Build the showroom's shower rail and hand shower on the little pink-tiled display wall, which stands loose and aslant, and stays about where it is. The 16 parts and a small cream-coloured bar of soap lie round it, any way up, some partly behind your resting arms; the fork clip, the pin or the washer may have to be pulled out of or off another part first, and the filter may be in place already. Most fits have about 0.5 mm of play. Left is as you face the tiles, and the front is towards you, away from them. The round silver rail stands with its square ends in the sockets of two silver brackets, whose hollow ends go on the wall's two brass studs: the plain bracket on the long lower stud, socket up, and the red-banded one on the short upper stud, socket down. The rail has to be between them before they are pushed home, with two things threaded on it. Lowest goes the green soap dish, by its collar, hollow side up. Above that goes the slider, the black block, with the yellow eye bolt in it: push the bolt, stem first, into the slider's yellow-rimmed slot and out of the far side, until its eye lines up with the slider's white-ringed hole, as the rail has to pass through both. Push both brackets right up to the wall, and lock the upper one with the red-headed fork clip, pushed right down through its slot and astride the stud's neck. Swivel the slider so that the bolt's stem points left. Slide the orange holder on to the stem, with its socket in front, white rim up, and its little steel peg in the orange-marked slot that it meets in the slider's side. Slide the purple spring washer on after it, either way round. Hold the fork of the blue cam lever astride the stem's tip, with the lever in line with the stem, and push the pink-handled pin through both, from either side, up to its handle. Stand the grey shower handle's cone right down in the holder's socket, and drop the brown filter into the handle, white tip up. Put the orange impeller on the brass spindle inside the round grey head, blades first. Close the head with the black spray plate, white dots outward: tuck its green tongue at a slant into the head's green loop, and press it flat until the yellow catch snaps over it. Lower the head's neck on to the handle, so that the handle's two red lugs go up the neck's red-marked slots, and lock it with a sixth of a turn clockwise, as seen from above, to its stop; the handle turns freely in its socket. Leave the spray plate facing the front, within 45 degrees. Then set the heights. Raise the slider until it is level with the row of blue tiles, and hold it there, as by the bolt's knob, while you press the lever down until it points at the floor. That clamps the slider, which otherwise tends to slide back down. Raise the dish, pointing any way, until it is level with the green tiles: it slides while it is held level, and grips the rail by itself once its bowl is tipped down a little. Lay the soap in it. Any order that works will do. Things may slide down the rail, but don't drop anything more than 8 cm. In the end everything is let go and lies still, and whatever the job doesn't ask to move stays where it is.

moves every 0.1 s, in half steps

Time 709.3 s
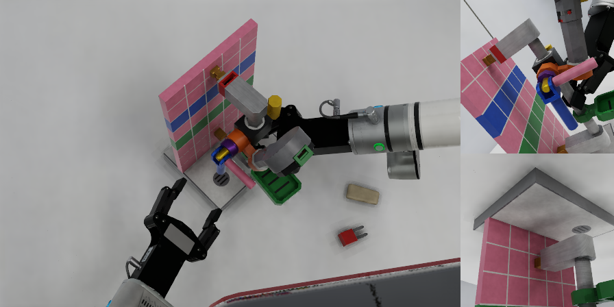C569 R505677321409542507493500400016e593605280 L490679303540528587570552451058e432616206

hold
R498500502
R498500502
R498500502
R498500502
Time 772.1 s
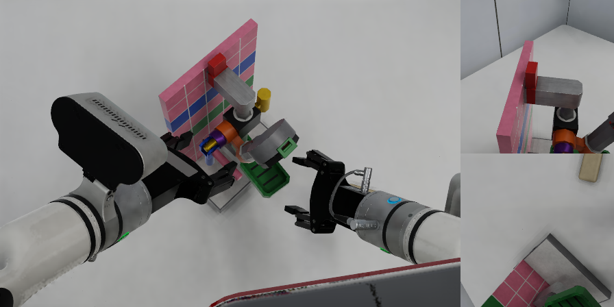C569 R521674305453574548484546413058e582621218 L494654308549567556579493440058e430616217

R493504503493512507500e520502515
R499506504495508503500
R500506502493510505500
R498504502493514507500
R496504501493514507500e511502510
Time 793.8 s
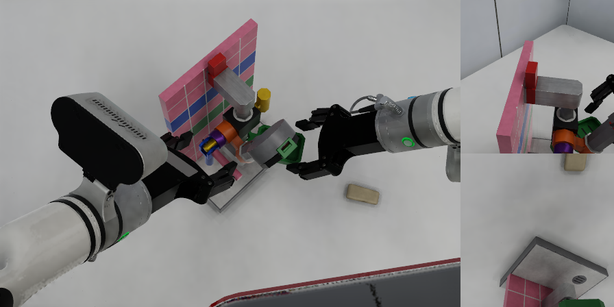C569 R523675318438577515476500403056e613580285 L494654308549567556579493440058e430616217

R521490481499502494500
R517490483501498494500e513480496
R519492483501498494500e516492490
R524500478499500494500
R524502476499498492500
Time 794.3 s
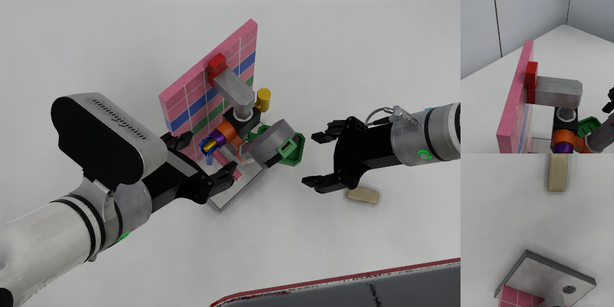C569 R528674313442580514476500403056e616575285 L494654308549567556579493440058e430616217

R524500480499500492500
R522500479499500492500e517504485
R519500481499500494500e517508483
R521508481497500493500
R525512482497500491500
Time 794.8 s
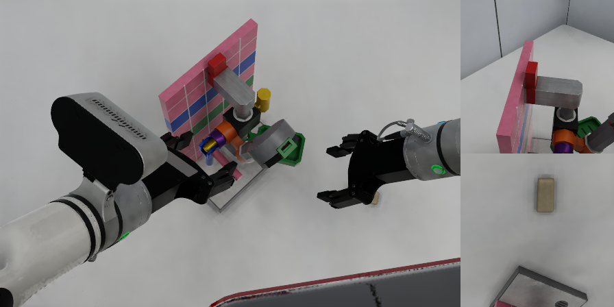C569 R533674308447584513475500403056e619575283 L494654308549567556579493440058e430616217

R525512484498502489500
R525512482498500489500
R518508487499500492500
R522512491497502491500
R521516495497500491500
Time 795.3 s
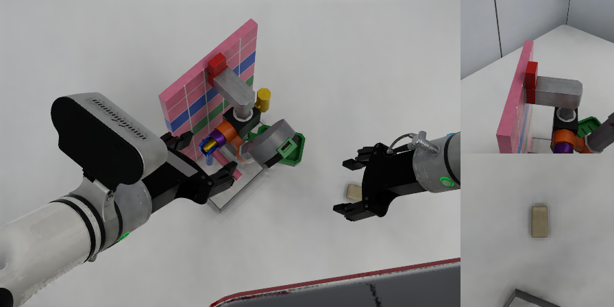C569 R539677305454588512474500403056e619575282 L494654308549567556579493440058e430616217

R523520496498500489500
R523520496498502489500e498514498
R517516497497500491500e499514496
R514518502497502493500
R515518507497502493500
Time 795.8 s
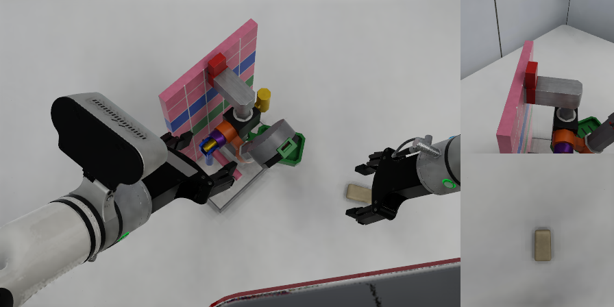C569 R544682305461592510473500404056e618577282 L494654308549567556579493440058e430616217

R515518507497502491500
R515516507497502491500
R511516506499500494500
R511514506499500494500
R508508503
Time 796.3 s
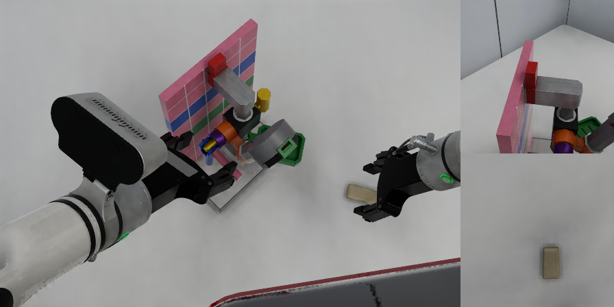C569 R547686307467594510472500404056e616578284 L494654308549567556579493440058e430616217

R505506507499500496500
R507508509
R505506509499500496500
R505506507
R503506507e496510499
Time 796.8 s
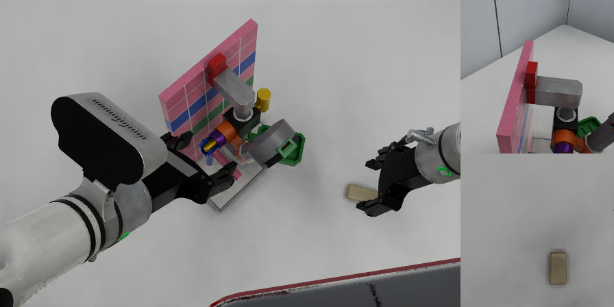C569 R548687309470595509472500404056e614578285 L494654308549567556579493440058e430616217

R507506507499500496500
R505506505
R501504504
R503504505
R503504505500502498500
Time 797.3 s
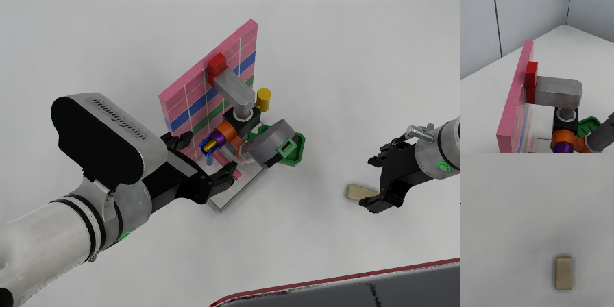C569 R550688310472596508471500404056e614579285 L494654308549567556579493440058e430616217

R503504505
R502502502498498498500
R503504505
R503504505500500498500
R504504503
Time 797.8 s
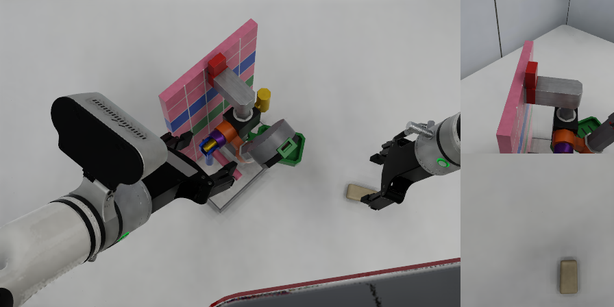C569 R551689312473596508471500404056e613579286 L494654308549567556579493440058e430616217

R502502502498500498500
R501504504
R501504504500500498500
R502502502
hold
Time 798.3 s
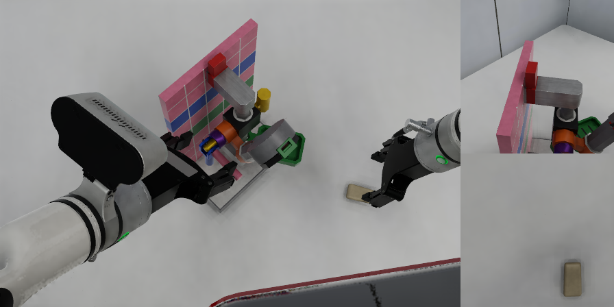C569 R551690313475596508471500404056e612580287 L494654308549567556579493440058e430616217

hold
hold
hold
R502512498498498498481
R504524499498498498481
R506530499500498500487
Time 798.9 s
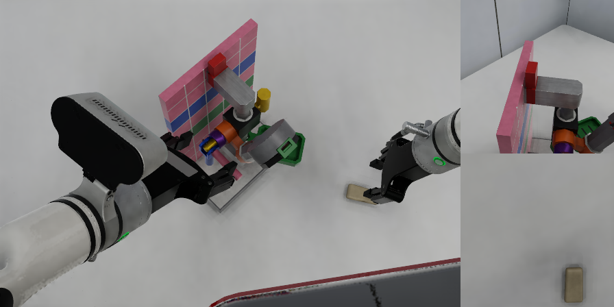C569 R552692313476597507473500404039e611581287 L494654308549567556579493440058e430616217

R504530499
R507530497500498500500
R504522499
R502520500498498500500
R500522500e496526489
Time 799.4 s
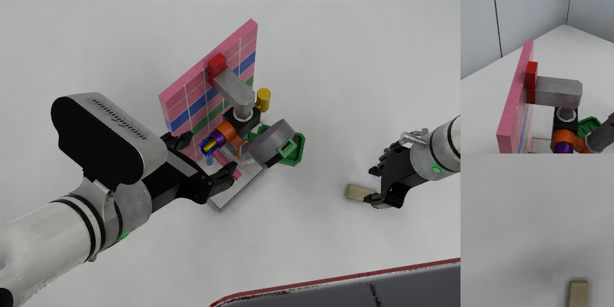C569 R553698313475597507476500403038e610585286 L494654308549567556579493440058e430616217

R498520500e496526487
R501520496
R502518500500498500500
R500516502
R498514500
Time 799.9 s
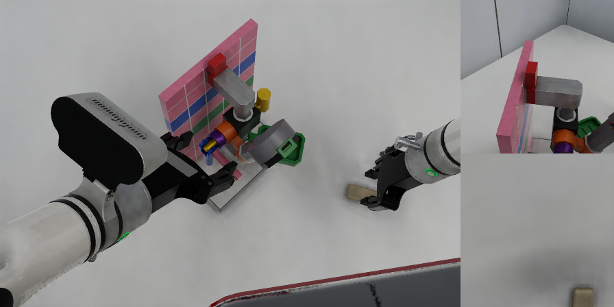C569 R553703312475597506477500403038e608590284 L494654308549567556579493440058e430616217

R498512500
R498512500
R498512500
R498510500
R498508500
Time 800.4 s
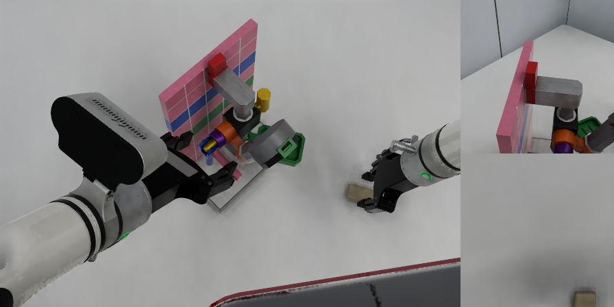C569 R552705312475597506477500403038e607591284 L494654308549567556579493440058e430616217

R500508500
R500508500
R500506502
R498506500
R498506502
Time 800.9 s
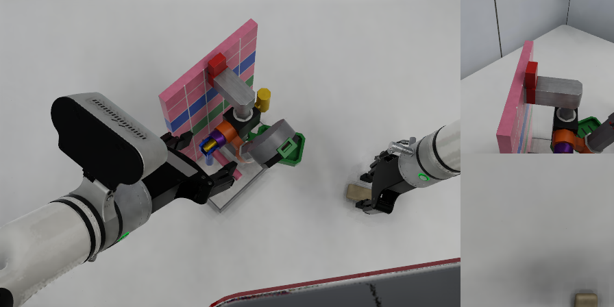C569 R552707312475597506477500403038e606592284 L494654308549567556579493440058e430616217

R498508502
R500508502
R498506500
R500506500
R500508502
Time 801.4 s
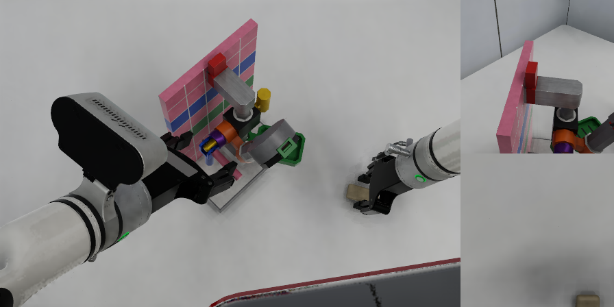C569 R551708313475597506477500403038e605593284 L494654308549567556579493440058e430616217

R500508502
R498504500
hold
hold
hold
R502500500500500500462
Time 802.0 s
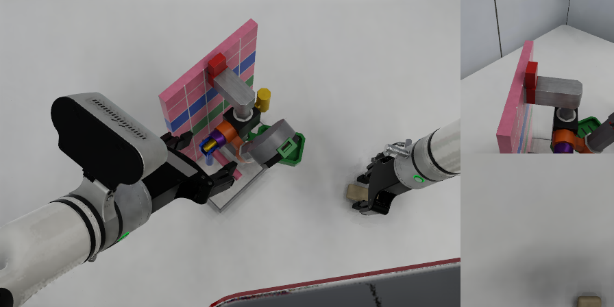C569 R551709313475597506477500403031e605594284 L494654308549567556579493440058e430616217

R502502500500500500462
R502502500500500500476
R500500500500500500478
R500500500500500500478
R502500500500500500478
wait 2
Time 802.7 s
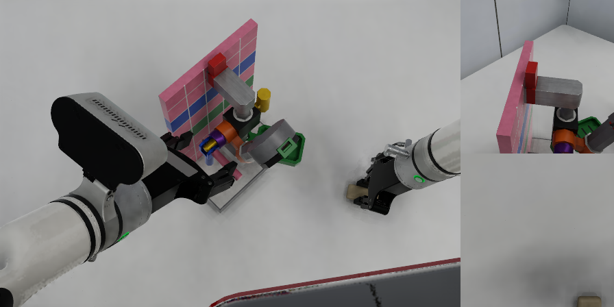C569 R551709313475597506477500403023e605593284 L494654308549567556579493440058e430616217

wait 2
R500480500
R500460500
R497448506
R496446510
R478428510502498502490
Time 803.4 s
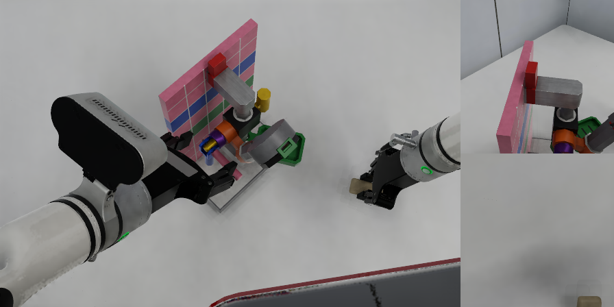C569 R550699312475597505476499403023e608587286 L494654308549567556579493440058e430616217

R461408514
R444402519504498503490
R438408520504498503490e484470524
R428418520501496504490e470480523
R422426519
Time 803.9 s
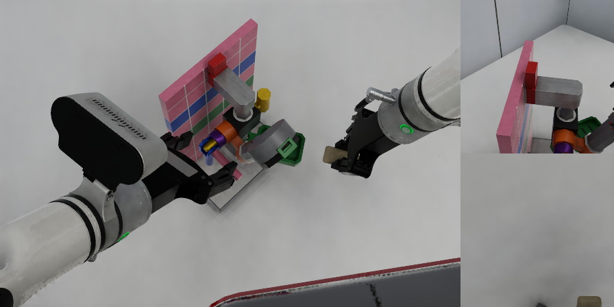C569 R536677317472596506476499403023e605579291 L494654308549567556579493440058e430616217

R437452512
R458474509502498502490
R475488504
R471486505
R471486505
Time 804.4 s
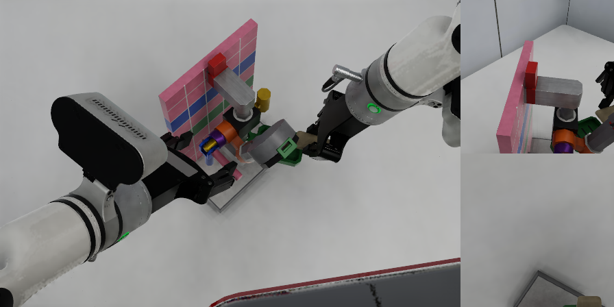C569 R526671319471596506477499403023e598576295 L494654308549567556579493440058e430616217

R473486504502498502490
R475492504
R475498504
R475500504
R479500505
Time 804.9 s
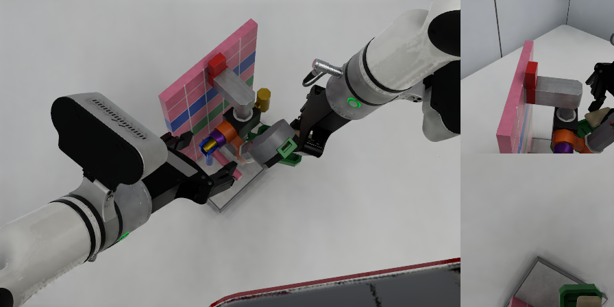C569 R521670320470595507477500403023e593577297 L494654308549567556579493440058e430616217

R481500503500500502490
R488500500e494510499
R488504500
R492508501
R492508501
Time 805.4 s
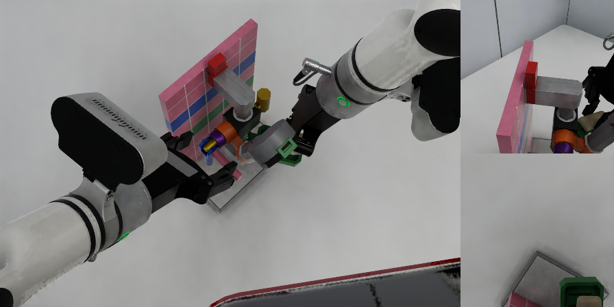C569 R518671321470595506477499403023e591578297 L494654308549567556579493440058e430616217

R492508501
R490508500
R490506500
R492504501
R494504501
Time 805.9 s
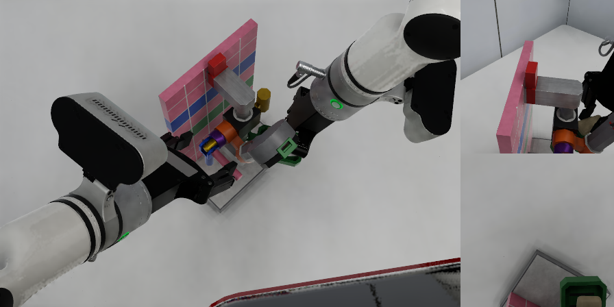C569 R517673321470595506477499403023e590580297 L494654308549567556579493440058e430616217

R496504499
R496506499
R496506499
R498506500
R498506500
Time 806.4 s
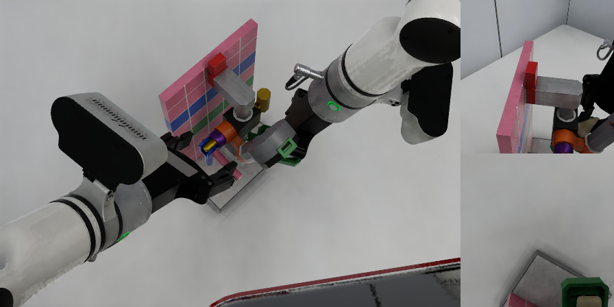C569 R517674321470595507477499403023e589580297 L494654308549567556579493440058e430616217

R498506500
R498506500
R498506500
R498508500
R498506500
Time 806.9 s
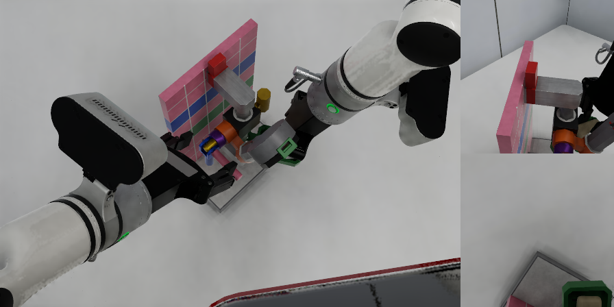C569 R517676321470595507477499403023e589581296 L494654308549567556579493440058e430616217

hold
hold
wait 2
R498500500500498502514
R498500500500498502506
hold
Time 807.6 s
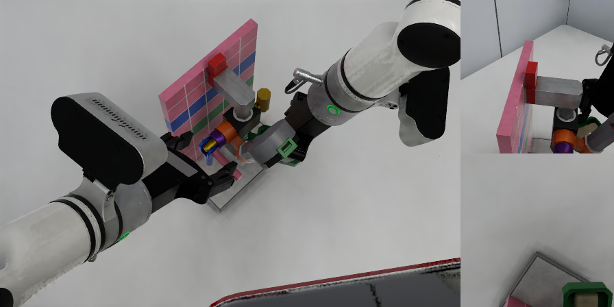C569 R517676321469595506478499402030e589582296 L494654308549567556579493440058e430616217

hold
hold
hold
hold
R502492500 L496502489
R502486498 L494504477
